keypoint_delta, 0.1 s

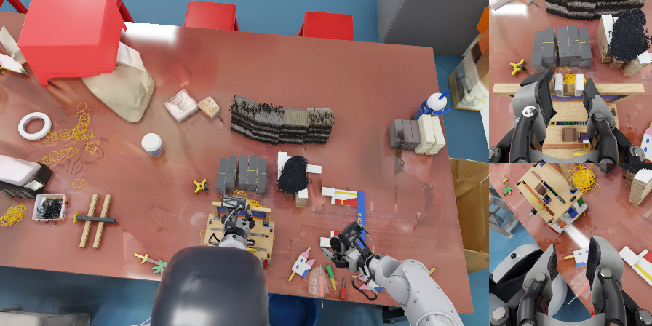R 270 1145 278, -68 54 49, 70 30 65, 35. L 5 1141 403, 12 46 88, 99 -2 -13, 32. Camera 1396, 1 90 44, 100 -1 0

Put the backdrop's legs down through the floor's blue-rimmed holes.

R500500500497499497503501503 L500503500468500504532499496
